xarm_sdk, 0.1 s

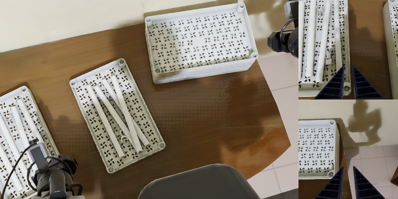R 452 -463 165, 54 -6 -84, -11 -99 0, 23. L 298 274 63, 58 12 -81, 20 -98 0, 20. Camera 146 22 1095, 24 -7 -97, -27 -96 0
right.set_servo_cartesian([451.8, -462.8, 165.4, 179.9, -32.8, -6.2])
right.set_gripper_position(189)
left.set_servo_cartesian([298.1, 273.8, 62.7, -179.8, -36.1, 11.6])
left.set_gripper_position(162)

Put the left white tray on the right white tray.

right.set_servo_cartesian([446.7, -469.1, 169.7, 179.8, -32.8, -6.0])
right.set_gripper_position(199)
left.set_servo_cartesian([298.2, 273.9, 62.8, -179.8, -36.1, 11.7])
left.set_gripper_position(155)
